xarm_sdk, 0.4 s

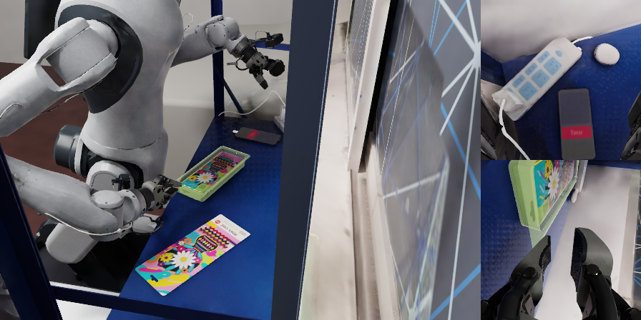R 131 -114 86, 36 90 -26, 9 24 97, 20. L 351 348 224, 79 -21 -58, -27 -96 -3, 121. Camera 490 -1023 803, -16 82 -55, 98 19 0
right.set_servo_cartesian([130.7, -113.5, 85.7, 104.8, 0.2, 158.4])
right.set_gripper_position(138)
left.set_servo_cartesian([351.2, 348.3, 223.8, -177.4, -54.5, -17.8])
left.set_gripper_position(850)

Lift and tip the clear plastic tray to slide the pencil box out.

right.set_servo_cartesian([139.9, -92.8, 39.9, 104.6, 0.1, 158.1])
right.set_gripper_position(140)
